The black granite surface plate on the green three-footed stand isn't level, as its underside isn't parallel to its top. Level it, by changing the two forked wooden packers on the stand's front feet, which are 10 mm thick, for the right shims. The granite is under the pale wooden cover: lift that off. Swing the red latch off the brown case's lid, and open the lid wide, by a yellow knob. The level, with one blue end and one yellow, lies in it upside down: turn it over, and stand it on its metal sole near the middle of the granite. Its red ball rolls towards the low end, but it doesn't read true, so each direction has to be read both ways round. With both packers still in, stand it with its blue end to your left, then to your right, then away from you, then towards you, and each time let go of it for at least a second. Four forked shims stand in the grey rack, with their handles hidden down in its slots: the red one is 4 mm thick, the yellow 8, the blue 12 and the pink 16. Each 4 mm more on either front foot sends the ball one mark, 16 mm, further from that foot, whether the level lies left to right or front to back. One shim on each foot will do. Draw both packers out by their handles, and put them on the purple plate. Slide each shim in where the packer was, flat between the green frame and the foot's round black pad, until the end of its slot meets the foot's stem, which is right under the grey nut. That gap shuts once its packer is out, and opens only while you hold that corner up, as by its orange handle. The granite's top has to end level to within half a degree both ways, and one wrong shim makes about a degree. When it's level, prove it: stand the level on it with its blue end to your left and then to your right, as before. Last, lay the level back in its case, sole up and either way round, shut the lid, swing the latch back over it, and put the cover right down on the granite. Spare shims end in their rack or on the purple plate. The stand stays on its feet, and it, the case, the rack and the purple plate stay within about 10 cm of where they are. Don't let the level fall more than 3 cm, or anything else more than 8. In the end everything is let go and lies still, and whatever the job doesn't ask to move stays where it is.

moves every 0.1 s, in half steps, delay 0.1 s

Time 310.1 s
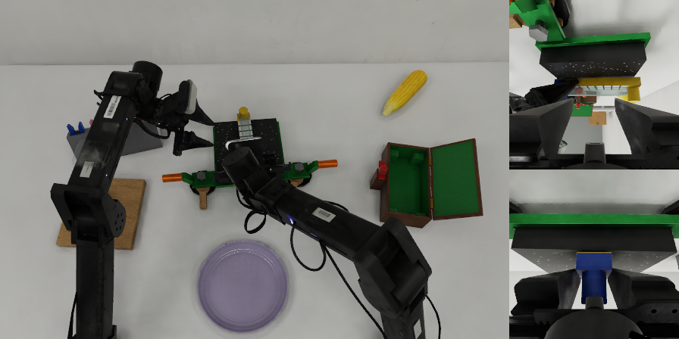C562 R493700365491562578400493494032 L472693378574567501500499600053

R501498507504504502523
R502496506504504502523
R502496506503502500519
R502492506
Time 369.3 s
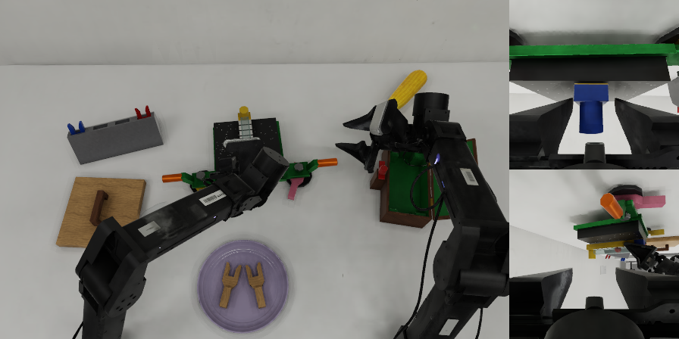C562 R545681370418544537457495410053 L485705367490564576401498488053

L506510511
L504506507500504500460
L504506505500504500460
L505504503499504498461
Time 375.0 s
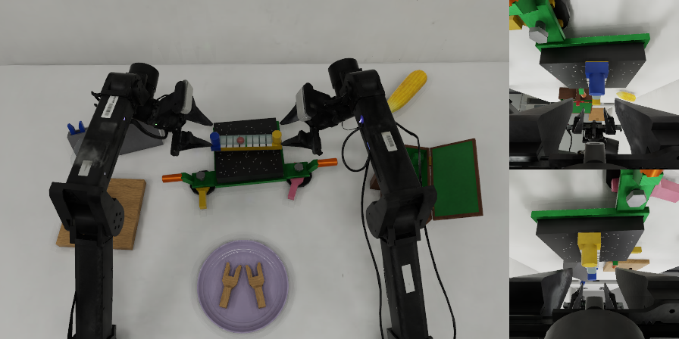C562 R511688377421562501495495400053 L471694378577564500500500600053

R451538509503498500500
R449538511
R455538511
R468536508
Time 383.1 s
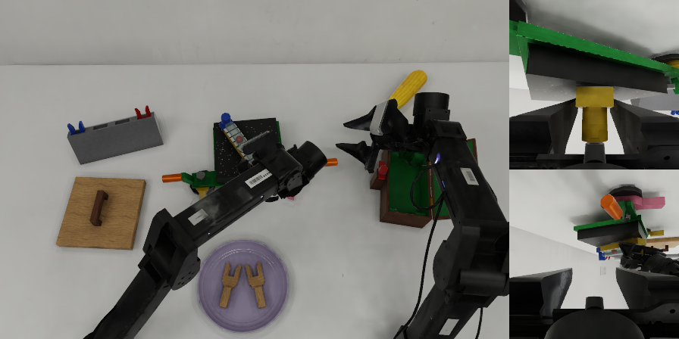C562 R546681370418545537457495410053 L487706366458563565416499446036

L500508500497500500469
L499508498497500500469
L499508498497500500469
L500502497
L500496497
L499488496497512500490
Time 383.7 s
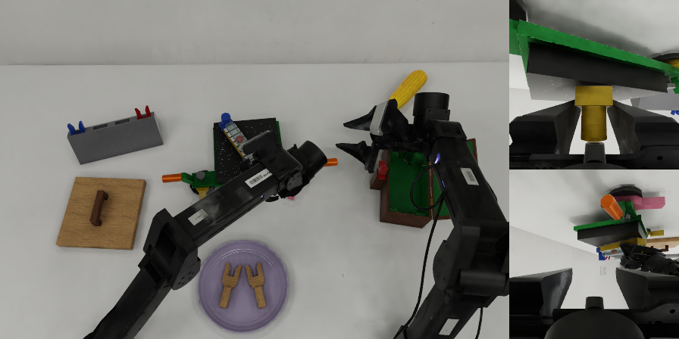C562 R546681370418545537457495410053 L487706366458563565416499446032

L498482494499524498490
L496480495499542498490
L500480500503554497490
L505480506505562496490
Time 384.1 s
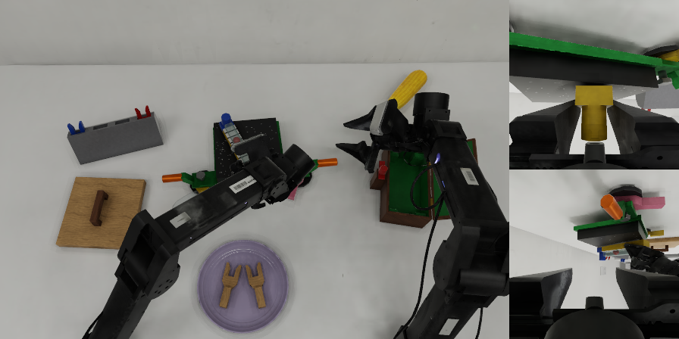C562 R546681370418545537457495410053 L484705364467565569408496460032

L509480508506566495490
L509480511506568495490
L507480512506568495490
L509480511507570496490
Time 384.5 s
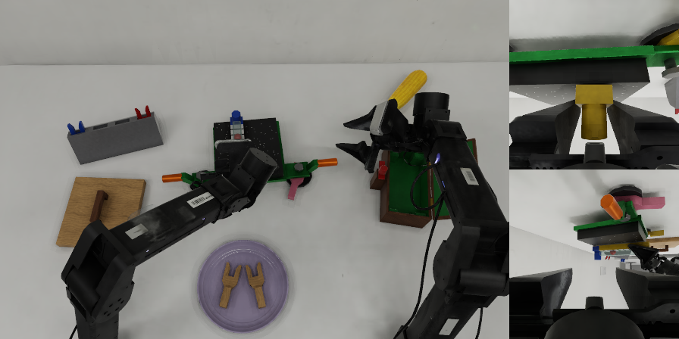C562 R546681370418545537457495410053 L481705365496566575400497497032

L509478511507570496490
L510478510507570496490
L510476510507572496490
L509476508509572498490
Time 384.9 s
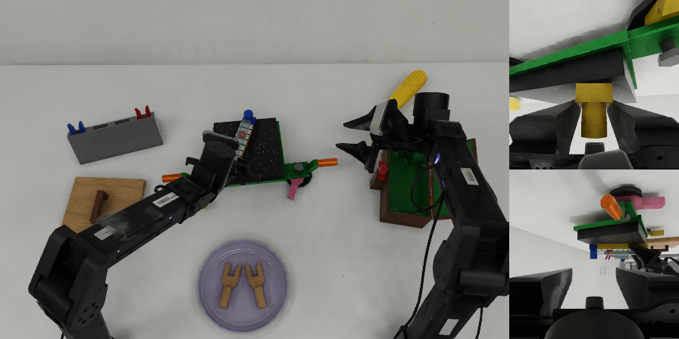C562 R546681370418545537457495410053 L479706369526567569407499536032

L508478509509570498490
L507478512509570495490
L509478514509570495490
L507478512507570496490
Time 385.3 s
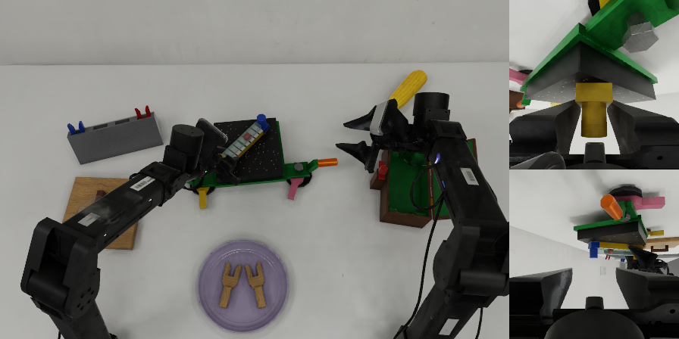C562 R546681370418545537457495410053 L479706372555567549432501574032

L507478512509570498490
L510480510509570495490
L512482505508572494490
L514486501505570493490
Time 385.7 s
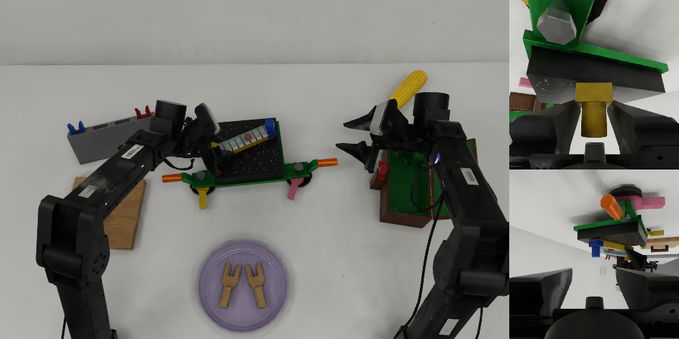C562 R546681370418545537457495410053 L479706377569568525466501594032

L514490499504566492490
L512496493502550490490
L511502488501534492490
L510504490501518494490
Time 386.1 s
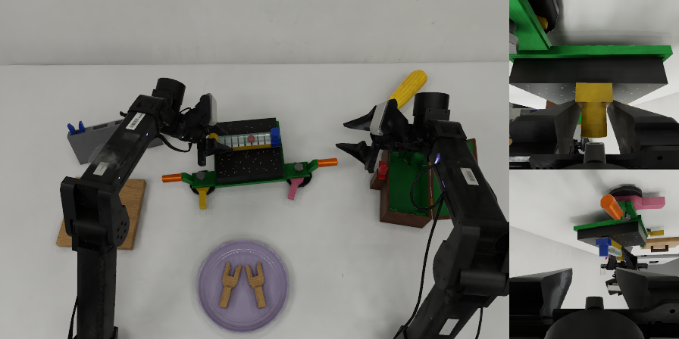C562 R546681370418545537457495410053 L481706379575566503495500600032

L509508492501510494490
L509506492499506496523
L508506494499504496523
L508504494497504497518
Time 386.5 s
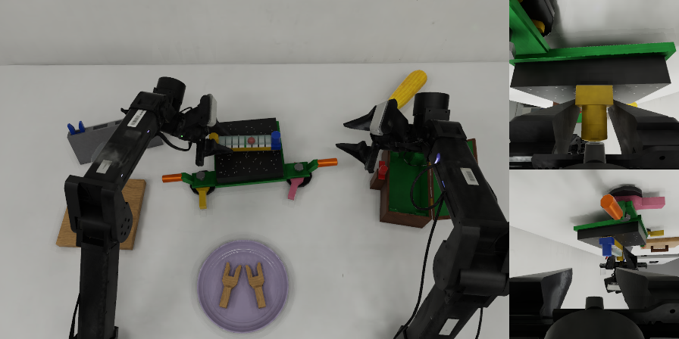C562 R546681370418545537457495410053 L482707379576565501499500600043

L506498498
L500492497
L496486498
L480470498
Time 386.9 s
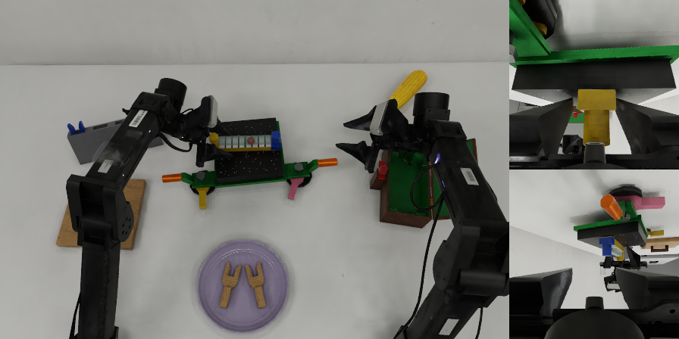C562 R546681370418545537457495410053 L482707378576565500500501600053

L467456498
L456448497
L456444494
L466456494
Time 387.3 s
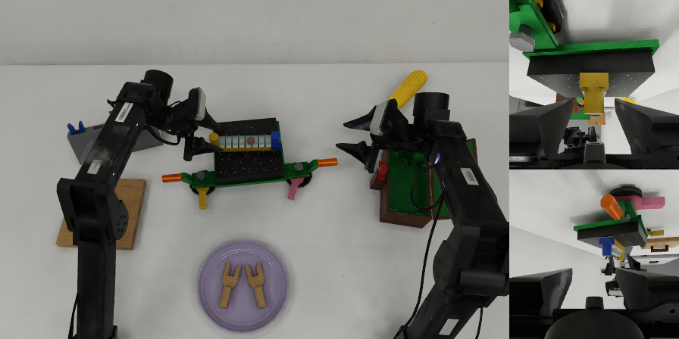C562 R546681370418545537457495410053 L475699379575566501499500600053

L477468491
L491484492
L501490494
L506492498
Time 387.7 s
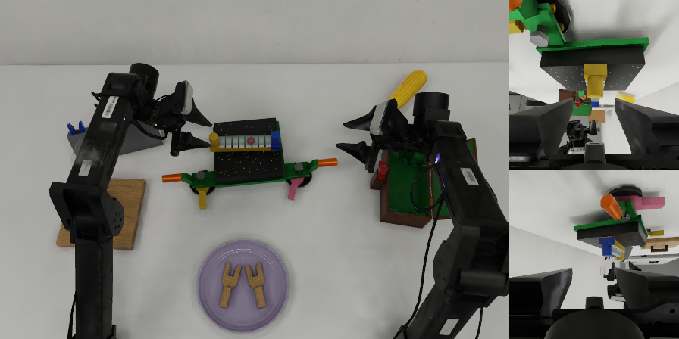C562 R546681370418545537457495410053 L470695378575566500499500600053

L506492498
L506492498
L504494499
L503496497
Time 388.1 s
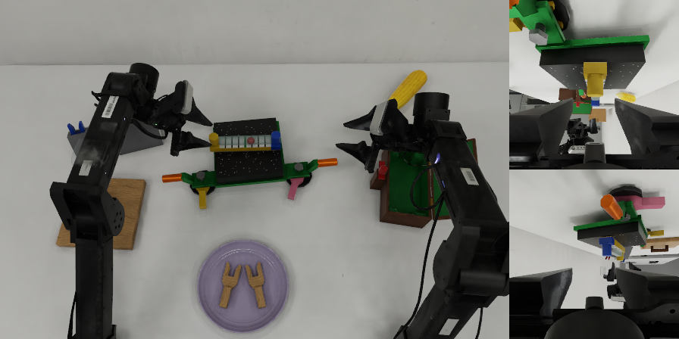C562 R546681370418545537457495410053 L470694378576565500500500600053

hold
hold
hold
hold
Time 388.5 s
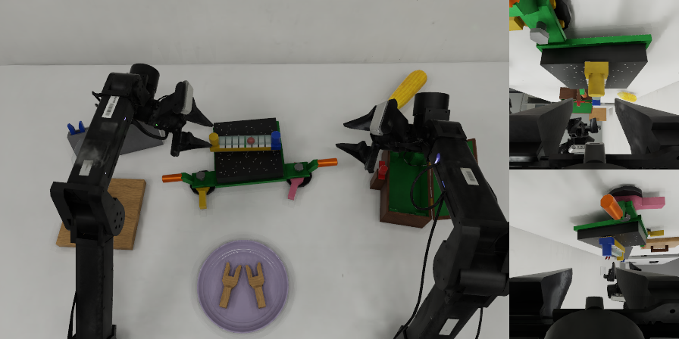C562 R546681370418545537457495410053 L471694378577564499500501600053

L507506502
L515514503501498502500
L531530506
L539542509
L537546511503496500500
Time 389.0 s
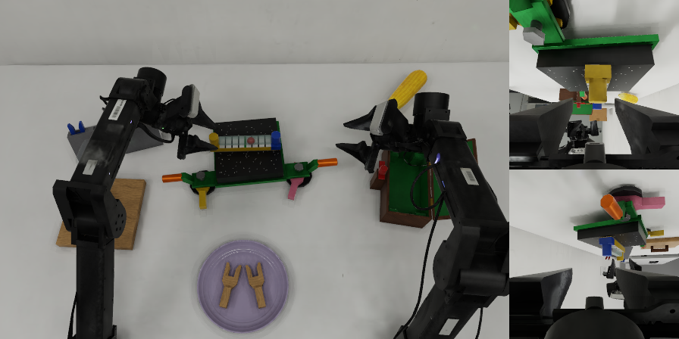C562 R546681370418545537457495410053 L475698378577564499500501600053

L531544513
L521528513504496502500
L516520510
L508516506
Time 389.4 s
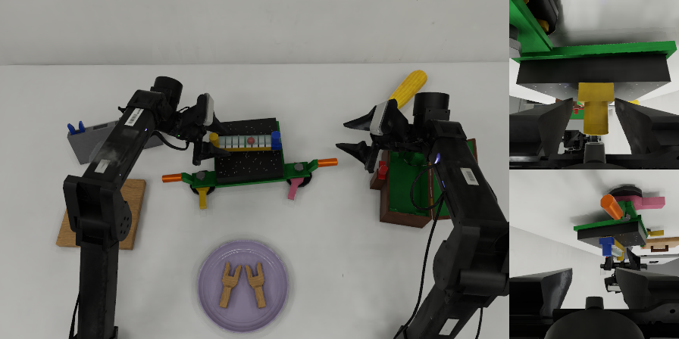C562 R546681370418545537457495410053 L481705378577563500500500600053

L504512507
L499508506500496503460
L498506504500498503460
L498506504500498503461
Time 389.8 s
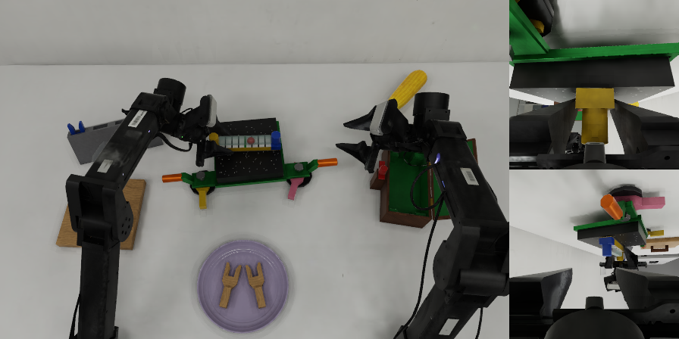C562 R546681370418545537457495410053 L482707379577563500499500600036

L498504504500498503469
L498504504500498503469
L498504504501498502469
R495498494497502505506 L497494503
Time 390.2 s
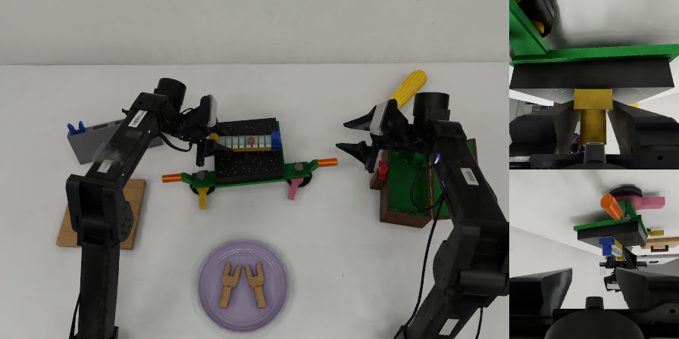C562 R546681370418545537457495410053 L482707379577564501499500600032

R491494489495504512506 L497484503
R483486480485510526500 L501468494492496496490
R477480472478514536500 L507452486487496490490
R473472468473518543500 L521440472472492476490
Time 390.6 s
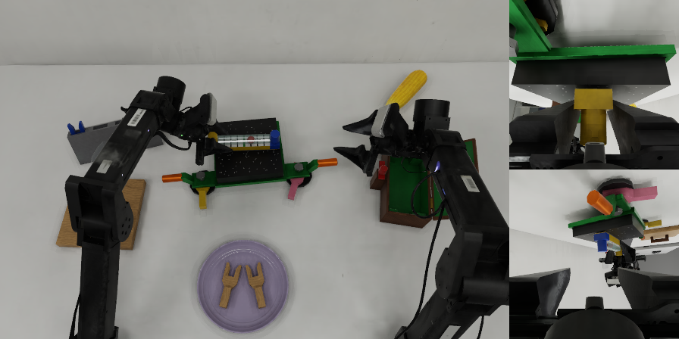C562 R544680367416539538454484413059 L481706379575566501496503600032

R470468467473520546500 L533430462464488465490
R472466469471520547500 L543422454457486458490
R473466470473520549500 L547420453457486455490
R473464470473520549500 L544420456457486455490
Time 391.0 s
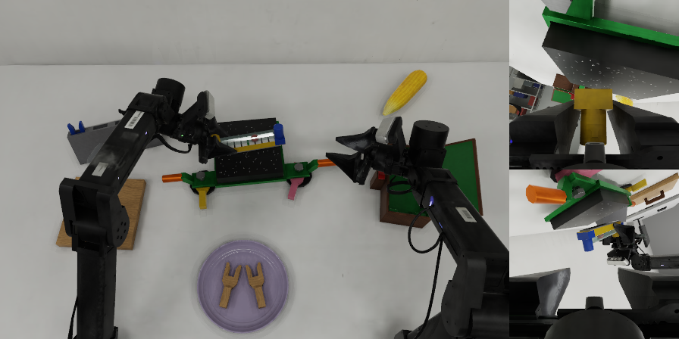C562 R540678359412522542452456424059 L485700372583555495487528595032

R473462470473522549500 L542422460460486455490
R476460471473524549500 L539424463463486458490
R476460471471524550500 L538424464467488460490
R479460471471524550500 L533424465470490460490
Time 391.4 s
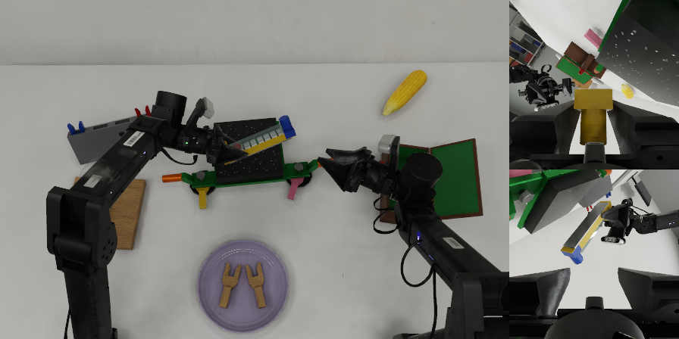C562 R534675351414504550462430440059 L492693364593536495482556581032

R480462470470526551500 L530426467471492462490
R480464470470526551500 L529426466471494465490
R481464471472526551500 L529426463471494465490
R479468484476522543500 L529426460471492465490
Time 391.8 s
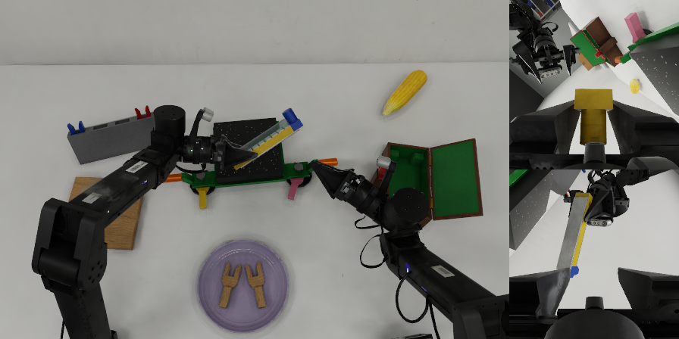C562 R528671343422491562480411460059 L498686357599517499488577562032

R478470495479520538500 L529424463468488464490
R476478515486514524500 L526424466469484466490
R476482528493510514500 L524426467470482467490
R483486530498508507500 L517438476480484473490
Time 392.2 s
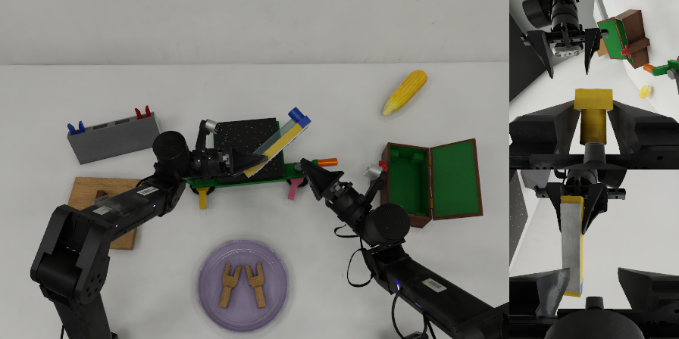C562 R522667341430484569495404473059 L504678348600499504499592539032

R488492523500506503500 L510448487489488478490
R496496514 L500460497500490487490
R501498507 L497466500506494492490
R504498505 L496470501511496494490
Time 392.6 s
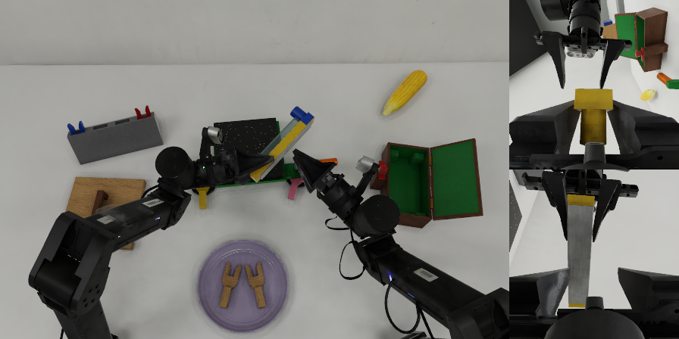C562 R519666344431483570496404473059 L507674345599492511505596527032

R504500505 L496474501511496494490
R504500505 L496474501513496494490
R505498503 L496474501513496494490
R504498502 L497478500512496495490
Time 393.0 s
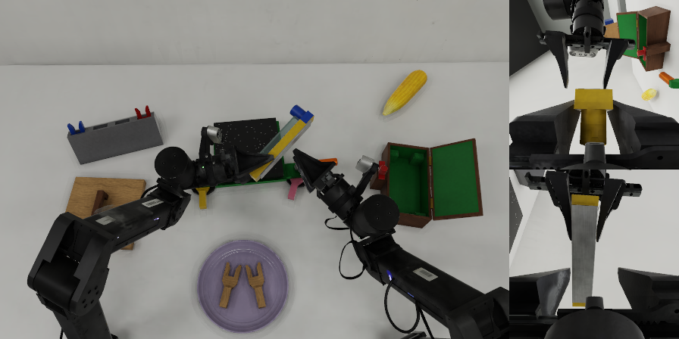C562 R519666345431484571496404474059 L507672345599490511506596528032

L497486500507498496490
L498494501
hold
hold
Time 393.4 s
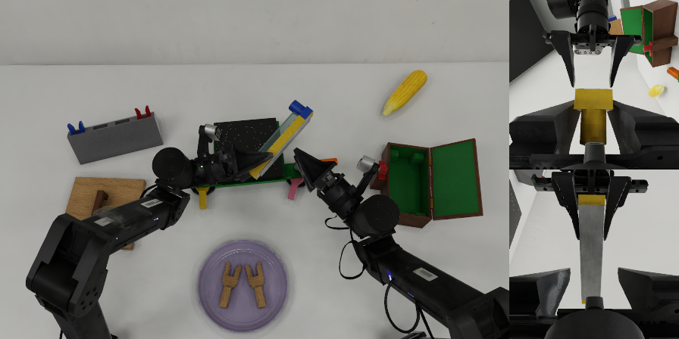C562 R519666345432483571496404473059 L507670346599488512507595532032

hold
R492498506
R485496513
R472494523
R463494531
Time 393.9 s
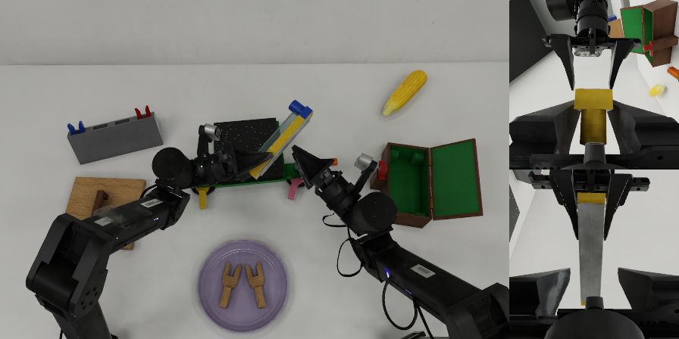C562 R517665347432482571496404473059 L507670346599488512507595532032

R466494531498502501500
R473496527
R486500517
R492502509
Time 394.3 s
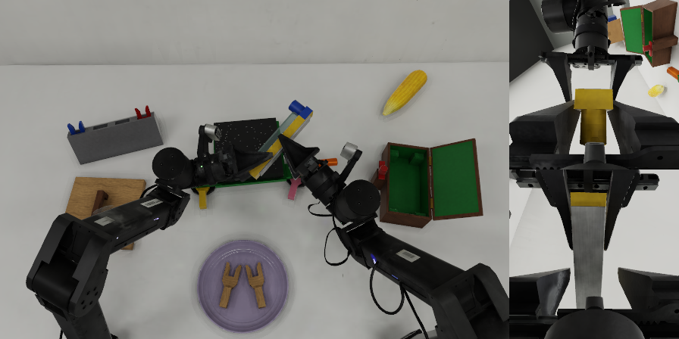C562 R512664352433482572497404473059 L507670346599488512507595532032

R495502504499500498460
R497502503499500498460
R497502503499500498460
R497496500500498500469
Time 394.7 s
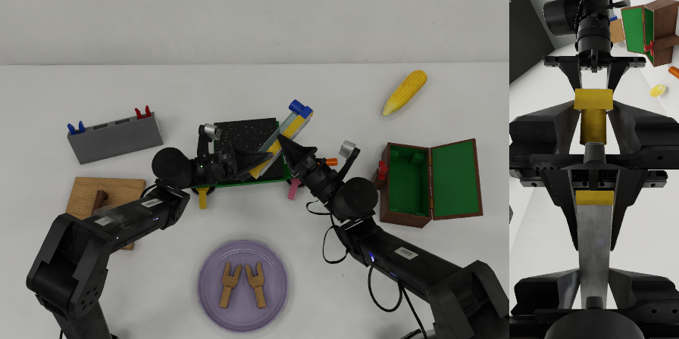C562 R512665353433483573496404474032 L507670346599488511508594532032

R497498500500498500469
R497498500500498500469
R496498498 L500502500498500501527
R497498497 L500502500498500501527
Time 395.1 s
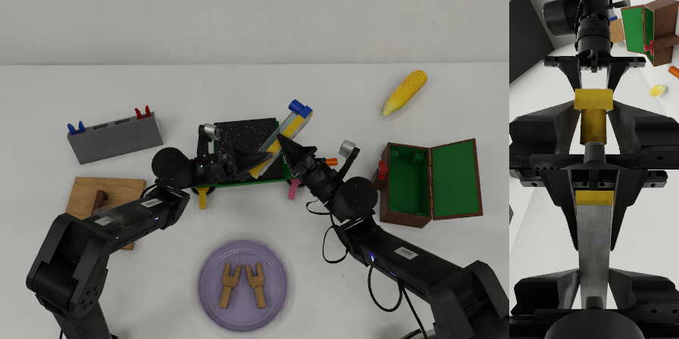C562 R511665353433484573495404474032 L507670346599488512508594532034

R499496498 L502502499498500501522
R502488499 L502508499498500501505
R502486499505502503490 L490508498
R502488499 L480508498
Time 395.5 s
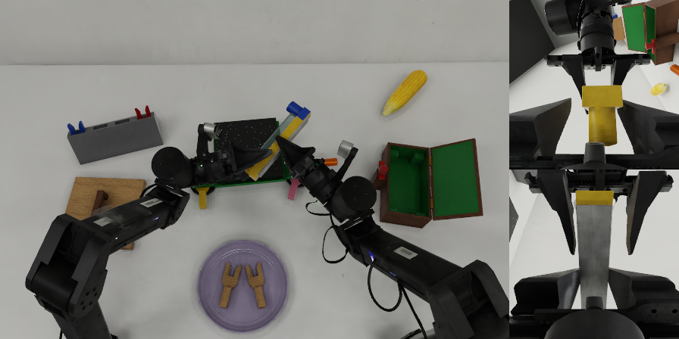C562 R511666353432485572495403475032 L506669346598488512508594533057

R503492500 L450508500498502501500
R504496502 L426508499
R514504501495500494490 L405510498499502506488
R523508502491498486490 L397514494501502507488
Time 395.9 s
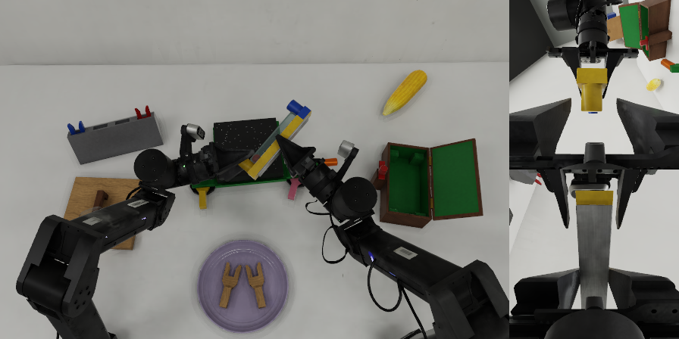C562 R511665352433484572495404474032 L496671347598489513507594532055

R545522502483496473490 L406522490503496516493
R562532500474494462490 L418528485503492526500
R575542500467494454490 L432534484504490533500
R581550498465492451490 L433542485504486536500
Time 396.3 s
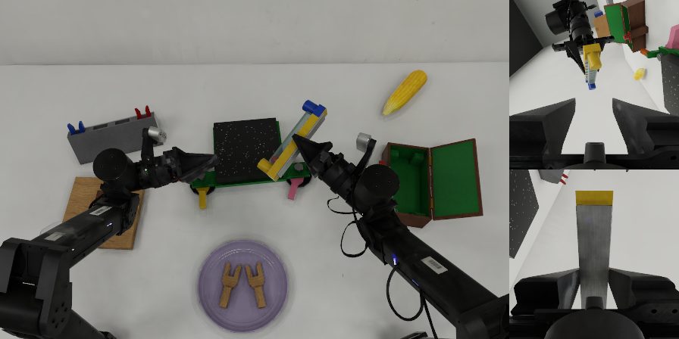C562 R524666353431507572476404486032 L475673346598501520491593536046

R583556494462490448490 L432552484503484539500
R583556491461490447490 L426552483506482542500
R582552487462488448490 L418552482507480546500
R584554485461488449490 L411552480508478550500
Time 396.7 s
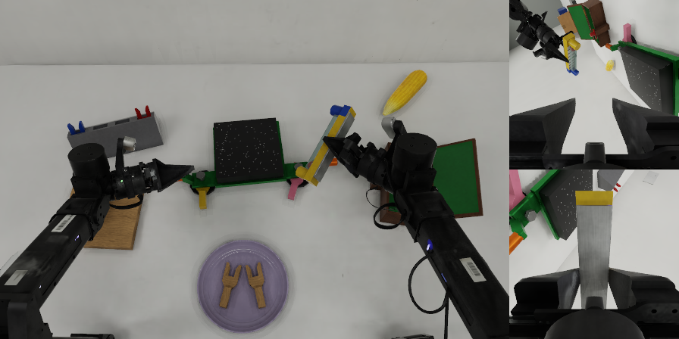C562 R541671355438544565446416505032 L460681344591525533463586536046

R584554482459488451490 L405554480508476553500
R586552481459488451490 L403552479509476555500
R587550480461490452490 L400550479509476555500
R589548479461490452490 L400548479509476555500
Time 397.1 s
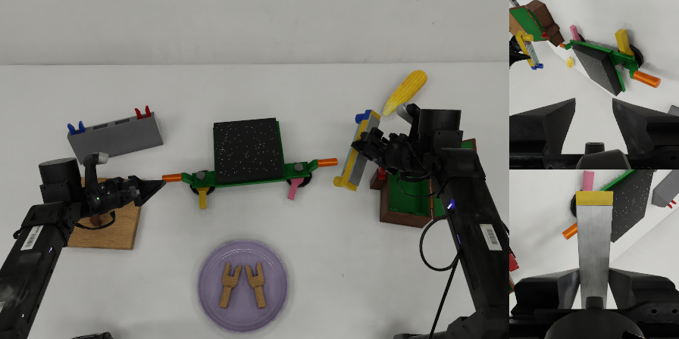C562 R556676356452571552425437517032 L442689341574549547434568532046

R587546477459490451490 L401552478509476555500
R589544476458492452490 L400550479509476555500
R591544475458492452490 L398546480510476554500
R591542475458494452490 L397544482510474554500
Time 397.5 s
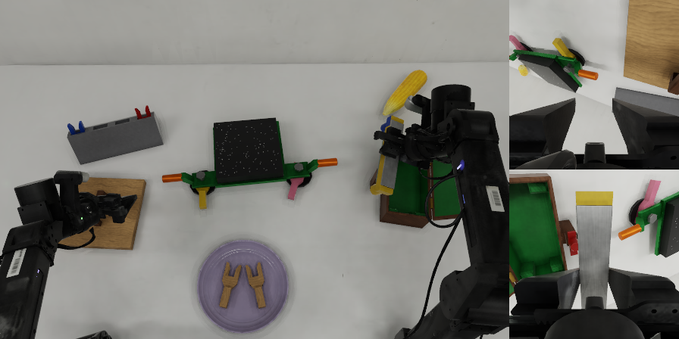C562 R572681357477592533408469524032 L421697337544567560410539522046

R578542475461494459490 L403542486511476551500
R566542474465496467490 L407540491511478548500
R542542476475498479490 L432540499508484535500
R523542478483498488490 L454536510508490525500
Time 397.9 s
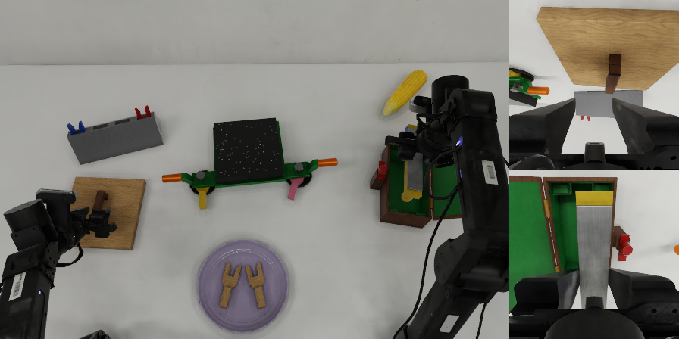C562 R585688357501599515403497524032 L402705333512572568401507509046

R506532482487498497490 L477526513505494512500
R501526486490500500490 L492518512504498505500
R500516484493502501490 L500506510
R500512482491502502490 L504502505
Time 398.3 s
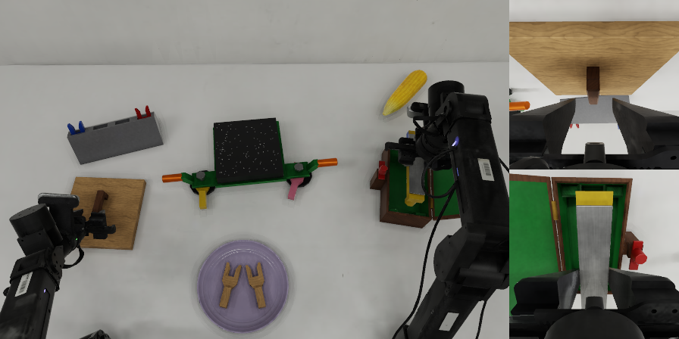C562 R587692357504599513403501523032 L398710335503572570400499506046

R500506482491502502490 L501498502
R499502483493502501490
R499502483492500499490
R499504483493500501490
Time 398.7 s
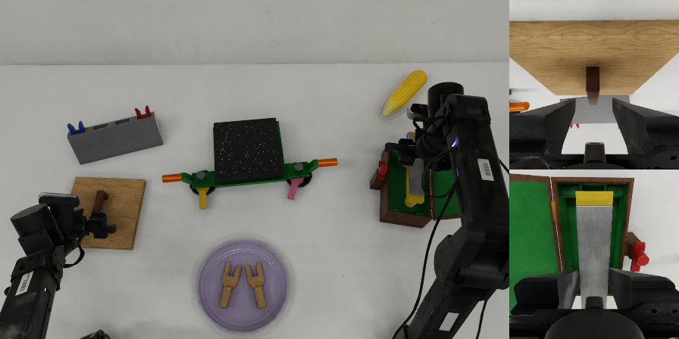C562 R587693356504599512403501523032 L397710335503571570400498506046

R497504484493500501490
R498502488
R499500493
hold
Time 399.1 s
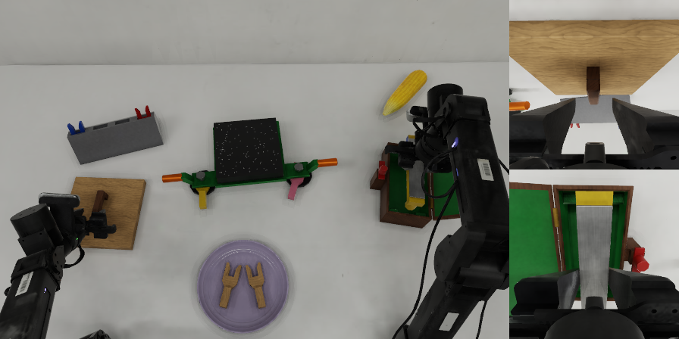C562 R587694355504599509403502523032 L398710335503571570400499506046

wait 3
R500502500
R501506502
R501516502
R501522504
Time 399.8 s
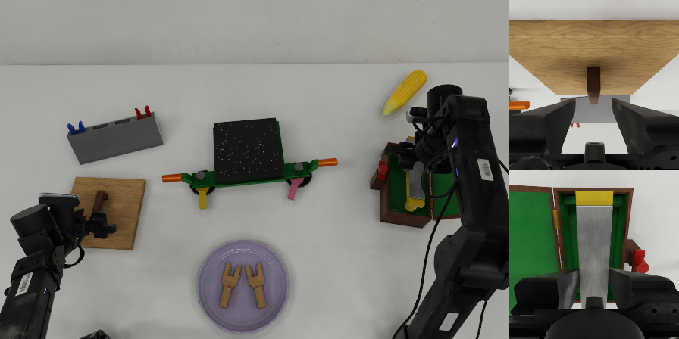C562 R587694354504600508403502523032 L398710335503571570400499506046

R502528506
R504530507
R502532506
R503534503
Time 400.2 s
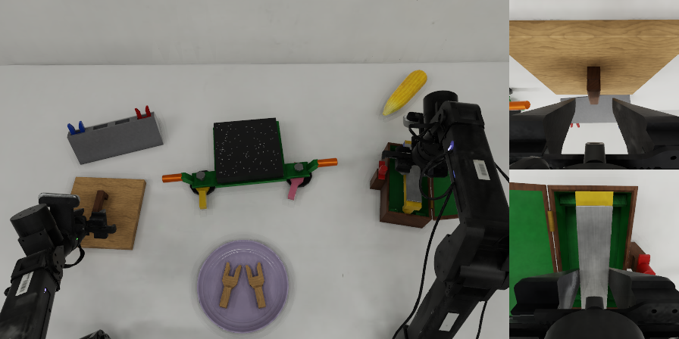C562 R587699355504600508403502523032 L398710335503571570400499506046

R504534505
R504534505
R502532506
R501532504
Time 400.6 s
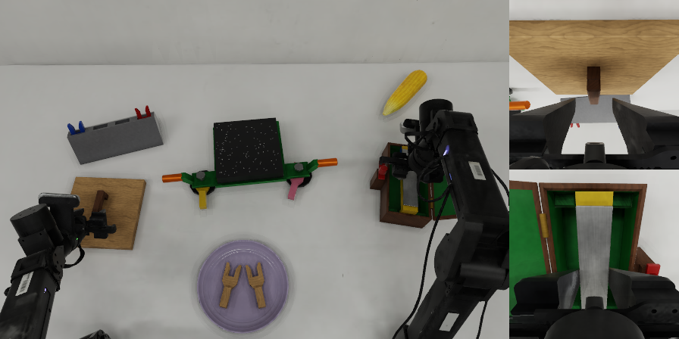C562 R587705355504600509403502523032 L398710335503571570400499506046

R501526504
R501520504
R501512504500500500514
R501508502500500500513
